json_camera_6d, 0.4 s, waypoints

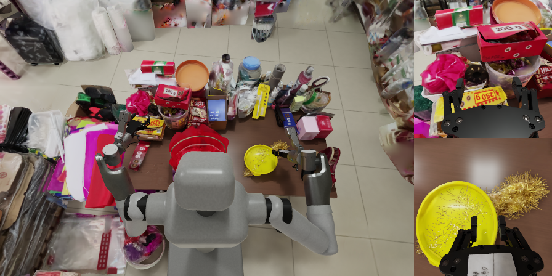R 369 70 1236, -23 -11 97, 97 -9 22, 30. L -323 -99 1153, 28 -68 67, 96 27 -13, 70. Camera 1239, 1 -47 -88
{"right": {"position": [0.369, 0.070, 1.236], "rotation": [-0.062, -0.990, -0.124, 0.972, -0.088, 0.219], "gripper": 0.030}, "left": {"position": [-0.323, -0.099, 1.153], "rotation": [0.092, -0.680, -0.727, 0.956, 0.265, -0.127], "gripper": 0.070}}

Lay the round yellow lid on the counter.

{"right": {"position": [0.372, 0.080, 1.241], "rotation": [-0.064, -0.995, -0.077, 0.974, -0.079, 0.214], "gripper": 0.029}, "left": {"position": [-0.323, -0.099, 1.153], "rotation": [0.092, -0.680, -0.727, 0.956, 0.265, -0.127], "gripper": 0.070}}
